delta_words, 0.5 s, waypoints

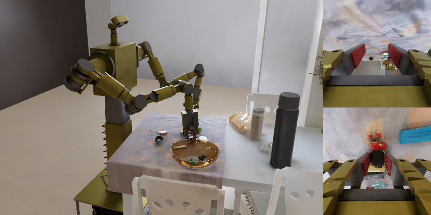R 182 846 1725, 9 99 10, -98 11 -17, 30. L 200 807 2111, -29 64 -71, 92 -1 -39, 52. Camera 871, 0 34 94, 100 0 0

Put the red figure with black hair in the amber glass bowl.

R left 2 up 76 near 9 tipaway 2 cw 11 tipleft 1 close 30 L right 0 open 1
